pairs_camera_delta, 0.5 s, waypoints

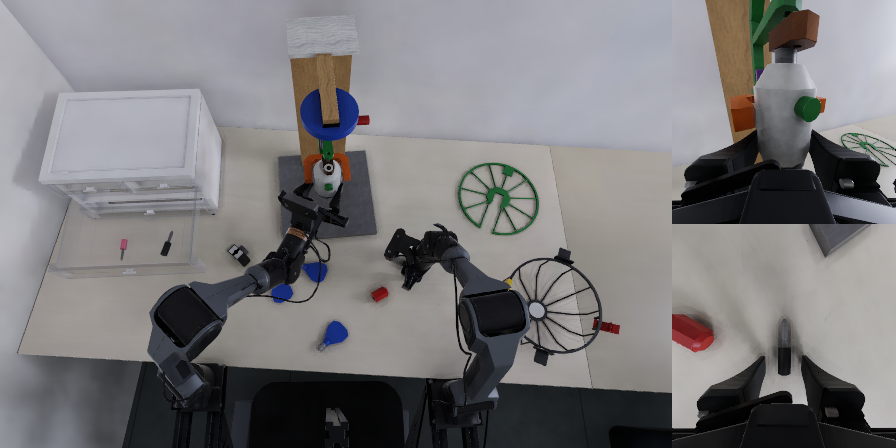R 200 114 1113, -12 32 94, 47 -82 34, 46. L -21 -91 951, 41 -84 35, 91 38 -15, 58. Camera 1088, 2 -37 -93

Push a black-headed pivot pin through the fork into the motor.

R: position x=+1 y=-1 z=-1 rotation rx=+0.0 ry=-0.2 rz=+0.3 grip=+1 | L: rotation rx=-0.1 ry=+0.0 rz=+0.1 grip=-42
